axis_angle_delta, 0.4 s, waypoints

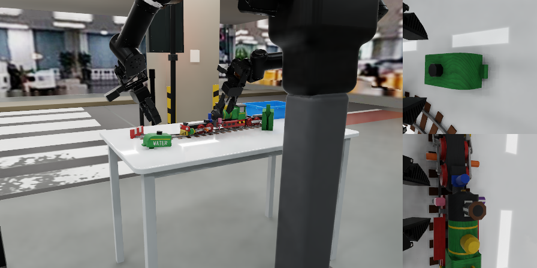R 489 51 117, 49 3 -87, 8 -100 1, 46. L 425 431 106, 0 -41 -91, 100 1 0, 76. Camera -729 828 344, 86 -46 -23, -47 -88 0

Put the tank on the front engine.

right position: 0.0 0.0 0.0; rotation: -0.75 -0.66 0.06 0.1; gripper: 4.6
left position: 0.3 -2.4 -6.1; rotation: 0.69 0.03 -0.72 1.1; gripper: 7.6
